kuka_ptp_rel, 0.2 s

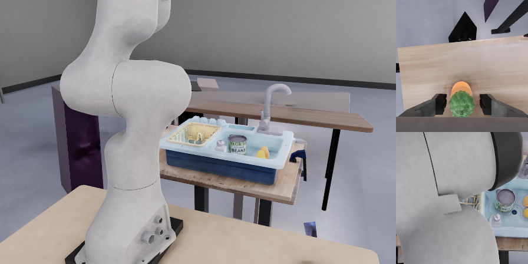R joints 10 17 12 -152 -17 168 -1, 369 179 38, 0 0 -100, 100 -9 0, 49. Camera -474 -352 467, 85 36 -37, 39 -92 -1

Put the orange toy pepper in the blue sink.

PTP_REL {A1 0.08, A2 0.06, A3 -0.07, A4 0.01, A5 -0.05, A6 0.04, A7 0.07}
GRIP(50.4)
